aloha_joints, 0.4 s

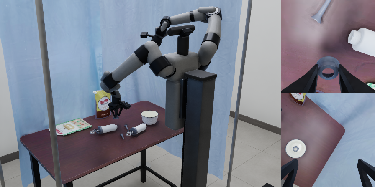R joints -130 52 -103 -106 112 50 10, 398 -138 484, 54 2 -84, 53 -78 33, 89. L joints -42 31 -56 -79 -54 -40 -65, 447 115 80, 1 -1 -100, -23 97 -1, 31. Camera -1088 1148 907, 73 -59 -34, -63 -78 0
[-0.736, 0.548, -0.973, -1.383, -0.938, -0.699, -1.131, 0.34, -2.277, 0.904, -1.798, -1.857, 1.957, 0.872, 0.182, 0.99]

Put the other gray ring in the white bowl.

[-0.712, 0.488, -1.098, -1.675, -0.842, -0.304, -1.364, 0.00, -2.277, 0.904, -1.798, -1.857, 1.957, 0.872, 0.182, 0.99]
